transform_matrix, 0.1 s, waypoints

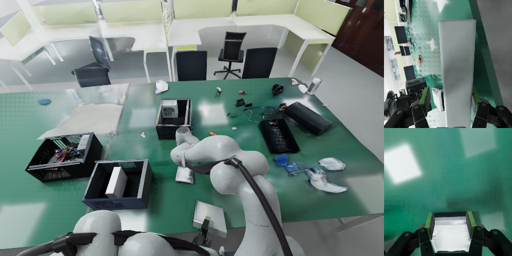R 603 -37 54, 0 0 -100, -28 -96 0, 60. L 198 -134 86, 77 -40 -49, -45 20 -87, 70. Camera -45 -58 1095, 69 -3 -73, -7 -100 -2
right matrix: 0.961 -0.278 -0.001 0.603 -0.278 -0.961 -0.001 -0.037 -0.001 0.001 -1.000 0.054; gripper: 0.060
left matrix: -0.445 -0.449 0.775 0.198 -0.895 0.200 -0.398 -0.134 0.024 -0.871 -0.491 0.086; gripper: 0.070

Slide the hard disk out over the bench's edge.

right matrix: 0.959 -0.283 -0.007 0.602 -0.283 -0.959 0.000 -0.037 -0.007 0.002 -1.000 0.054
left matrix: -0.423 -0.455 0.784 0.192 -0.906 0.210 -0.367 -0.121 0.002 -0.865 -0.501 0.085; gripper: 0.015
